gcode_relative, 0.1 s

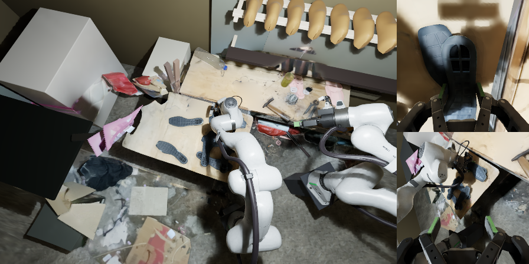R 400 -155 392, 36 60 -72, -1 -77 -64, 86. L 666 63 23, 4 -8 -100, 77 -63 8, 56. Camera 380 416 1349, 20 -10 -98, -43 -90 0

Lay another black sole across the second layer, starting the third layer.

T1 G91 G1 X0.0 Y0.0 Z0.0 A0.0 B0.0 C0.0 S85.2
T2 G91 G1 X-1.3 Y1.4 Z8.8 A-0.1 B0.1 C0.0 S15.8
